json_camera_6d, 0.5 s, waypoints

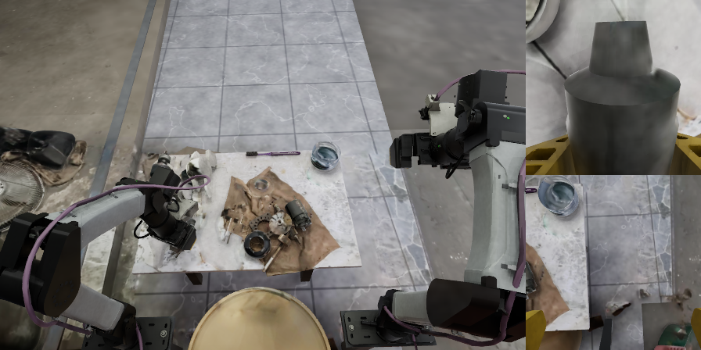R 337 -37 666, 2 11 99, 100 -1 -2, 94. L -225 179 859, 19 58 79, 90 22 -38, 50. Camera 846, -2 -57 -82
{"right": {"position": [0.337, -0.037, 0.666], "rotation": [-0.008, -0.993, 0.114, 1.000, -0.010, -0.021], "gripper": 0.094}, "left": {"position": [-0.225, 0.179, 0.859], "rotation": [0.397, -0.781, 0.483, 0.898, 0.221, -0.381], "gripper": 0.050}}

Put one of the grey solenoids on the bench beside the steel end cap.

{"right": {"position": [0.337, -0.037, 0.666], "rotation": [-0.008, -0.993, 0.114, 1.000, -0.010, -0.021], "gripper": 0.094}, "left": {"position": [-0.229, 0.194, 0.869], "rotation": [0.406, -0.754, 0.516, 0.898, 0.223, -0.380], "gripper": 0.007}}
